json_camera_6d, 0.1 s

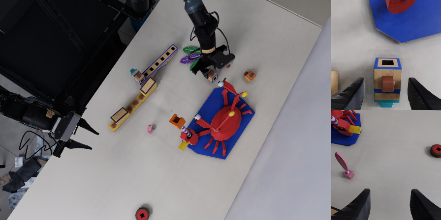R -234 93 741, 71 46 54, -41 89 -22, 42. L 187 -158 966, 25 51 83, -78 61 -14, 51. Camera 964, 0 -21 -98
{"right": {"position": [-0.234, 0.093, 0.741], "rotation": [0.579, 0.070, -0.812, -0.409, 0.887, -0.216], "gripper": 0.042}, "left": {"position": [0.187, -0.158, 0.966], "rotation": [0.576, 0.607, -0.547, -0.778, 0.613, -0.138], "gripper": 0.051}}

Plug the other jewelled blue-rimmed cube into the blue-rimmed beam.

{"right": {"position": [-0.232, 0.091, 0.733], "rotation": [0.559, 0.059, -0.827, -0.409, 0.887, -0.213], "gripper": 0.043}, "left": {"position": [0.188, -0.151, 0.972], "rotation": [0.569, 0.609, -0.553, -0.783, 0.607, -0.138], "gripper": 0.052}}
